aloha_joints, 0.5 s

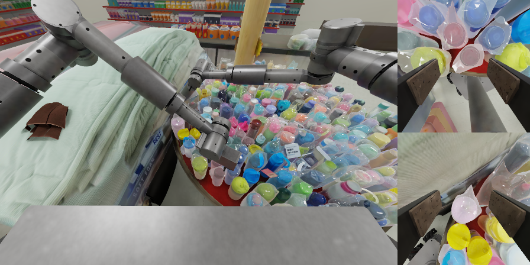R joints 2 90 12 -52 75 45 33, 693 131 264, 46 40 -79, 64 -77 -1, 65. L joints -29 95 12 -92 -100 51 -83, 373 -85 207, 15 -9 -98, -52 -85 -1, 66. Torso joints 255. Base. Head 0 49. Camera 83 -1 751, 66 0 -75, 0 -100 0
[-0.514, 1.666, 0.204, -1.608, -1.749, 0.887, -1.441, 0.84, 0.029, 1.568, 0.202, -0.901, 1.312, 0.778, 0.584, 0.84, 0.255, 0.000, 0.000, 0.000, 0.001, 0.849]

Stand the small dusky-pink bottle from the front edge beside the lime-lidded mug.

[-0.528, 1.694, 0.219, -1.590, -1.765, 0.849, -1.380, 0.82, 0.029, 1.568, 0.202, -0.901, 1.312, 0.778, 0.585, 0.82, 0.255, 0.000, 0.000, 0.000, 0.001, 0.848]
